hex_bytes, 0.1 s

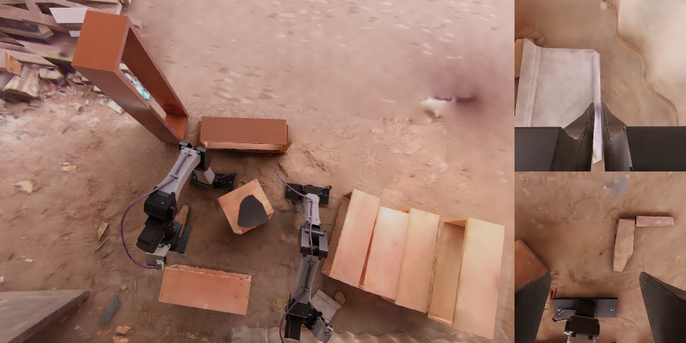R -297 1038 11, -7 89 -46, -99 0 14, 87. L 247 1277 -311, 72 59 -38, -52 10 -85, 6. Camera 1340, 0 97 23, 100 0 0

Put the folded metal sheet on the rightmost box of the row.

8008008008008008000008B17A071F7EE8387FEFFF
